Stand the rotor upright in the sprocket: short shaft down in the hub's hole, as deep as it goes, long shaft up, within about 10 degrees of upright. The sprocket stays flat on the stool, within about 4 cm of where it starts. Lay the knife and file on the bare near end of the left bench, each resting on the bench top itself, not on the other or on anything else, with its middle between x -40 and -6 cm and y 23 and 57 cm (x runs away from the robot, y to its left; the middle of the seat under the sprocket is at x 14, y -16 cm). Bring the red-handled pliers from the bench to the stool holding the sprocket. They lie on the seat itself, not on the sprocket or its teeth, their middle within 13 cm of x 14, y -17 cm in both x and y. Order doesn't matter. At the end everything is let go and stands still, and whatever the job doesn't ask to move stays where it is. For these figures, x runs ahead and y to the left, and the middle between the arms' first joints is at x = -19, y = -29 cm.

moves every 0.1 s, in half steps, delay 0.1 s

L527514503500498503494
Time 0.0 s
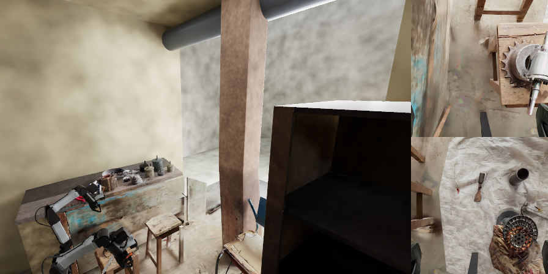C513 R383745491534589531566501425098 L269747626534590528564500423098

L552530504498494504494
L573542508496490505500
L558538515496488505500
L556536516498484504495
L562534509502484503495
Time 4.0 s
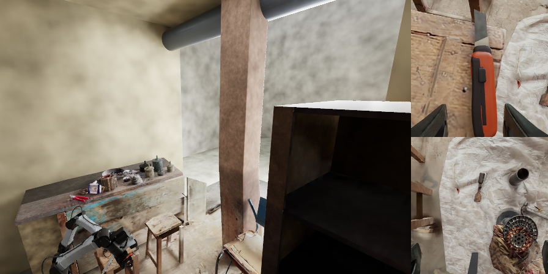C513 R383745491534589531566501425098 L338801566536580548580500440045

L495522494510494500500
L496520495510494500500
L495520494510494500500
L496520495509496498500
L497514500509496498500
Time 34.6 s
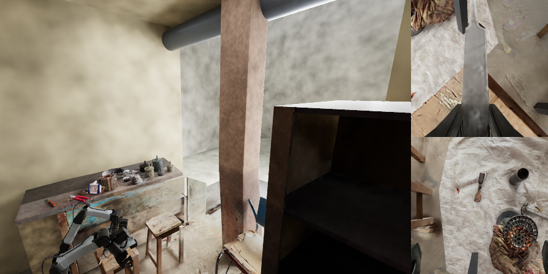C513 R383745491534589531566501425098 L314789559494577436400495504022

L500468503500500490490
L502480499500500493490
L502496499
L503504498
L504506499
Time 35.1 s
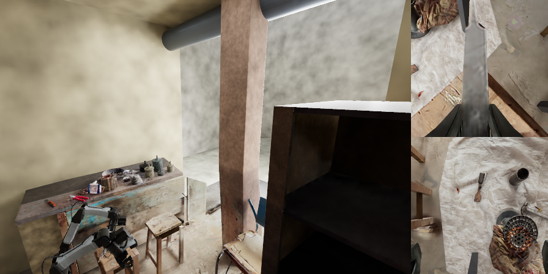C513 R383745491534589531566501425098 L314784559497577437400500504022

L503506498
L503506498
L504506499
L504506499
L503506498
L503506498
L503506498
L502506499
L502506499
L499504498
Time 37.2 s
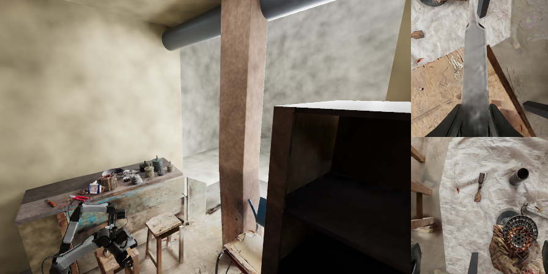C513 R383745491534589531566501425098 L314779572509584446404492472022

L480446577529442509490
L477446577529442506490
L475444578528442504490
L472442577527440503490
L472442577526440501490
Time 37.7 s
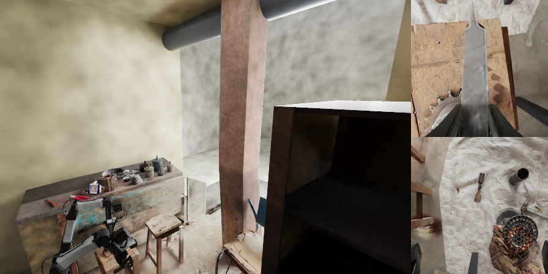C513 R383745491534589531566501425098 L311772584519590460420491441022

L471440576527440500490
L468440575526440498490
L467438574528438497490
L464438573526438495490
L464436573526436495490
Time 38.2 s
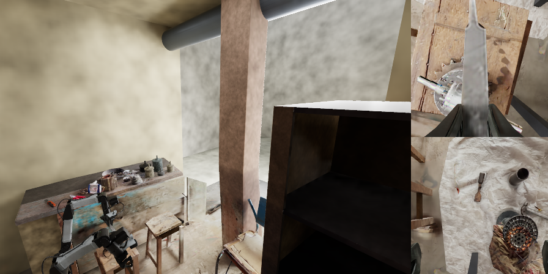C513 R383745491534589531566501425098 L305765595526593476445495417022

L462436573525436494490
L462436573526436491490
L458436571526436491490
L456434569526436488490
L455434568526436488490
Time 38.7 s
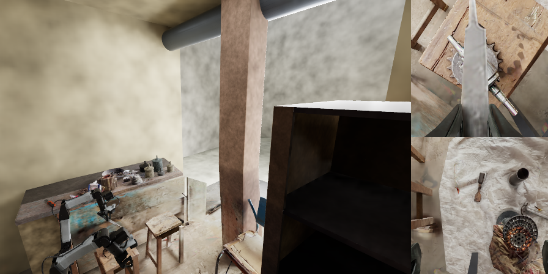C513 R383745491534589531566501425098 L297756606532595495481501402022

L454432569527436485490
L453430567527436485490
L451430566525434484490
L449428562527434483490
L445428560526434481490
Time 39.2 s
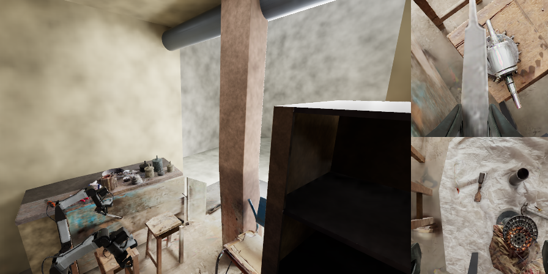C513 R383745491534589531566501425098 L289749613534593510512507401022

L442426560527434480490
L441426558527434480490
L458438548525450484490
L474452539523466488490
L486462532521480492490
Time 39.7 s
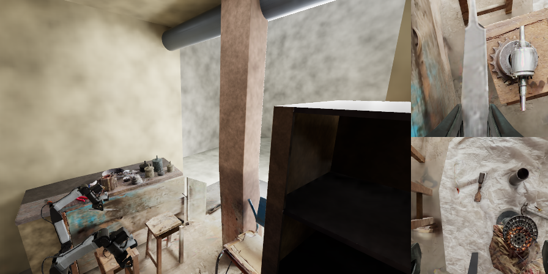C513 R383745491534589531566501425098 L280742619534590526544509411022

L490468530521484492490
L491466529521488492490
L491466529521488492490
L495470526520490493490
L499476523516492495490
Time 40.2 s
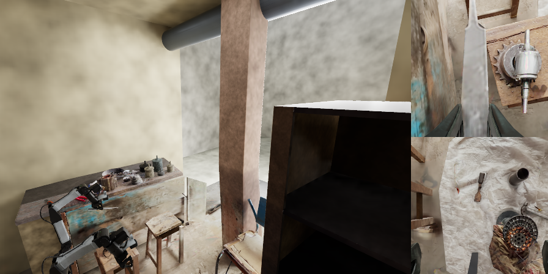C513 R383745491534589531566501425098 L279740620534589530548511413022

L502484516510496497490
L503492510506498498490
L504498505
hold
hold
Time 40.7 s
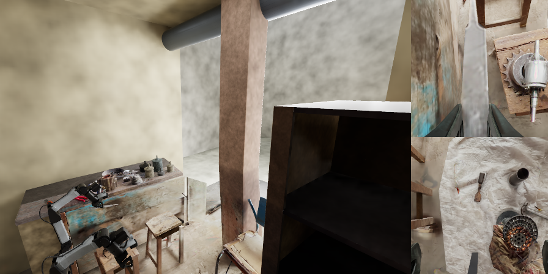C513 R383745491534589531566501425098 L279738622535586537551516415022

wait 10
L482490506502486496490
L465476513505470489490
L449464518507456482490
L437454519510448480490
L433450517511444477490
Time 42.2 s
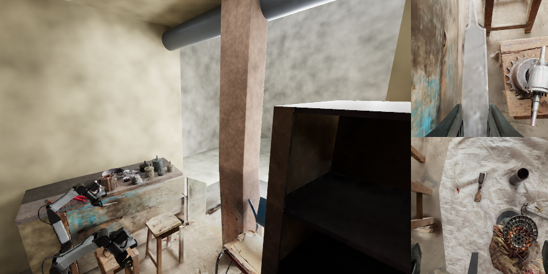C513 R383745491534589531566501425098 L275735624534584542561514422022

L433452517511444477490
L435452516511444477490
L432452513512444476490
L428454513512444476490
L423458514512442476490
